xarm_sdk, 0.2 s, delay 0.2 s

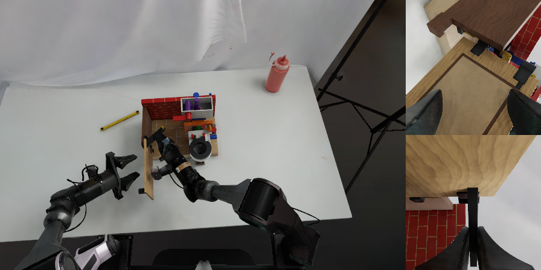R 346 137 185, 82 57 1, 0 -1 100, 7. L 249 217 164, 60 -64 -48, 61 -1 79, 61. Camera -7 -10 940, 42 0 -91, -3 -100 -1
right.set_servo_cartesian([346.2, 136.7, 185.2, 89.7, -0.4, 124.7])
right.set_gripper_position(59)
left.set_servo_cartesian([249.5, 217.2, 163.8, 121.3, 22.5, 56.5])
left.set_gripper_position(518)

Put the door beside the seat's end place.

right.set_servo_cartesian([349.1, 138.7, 179.8, 90.0, 0.3, 124.7])
right.set_gripper_position(0)
left.set_servo_cartesian([249.5, 217.2, 163.9, 121.2, 22.4, 56.4])
left.set_gripper_position(526)
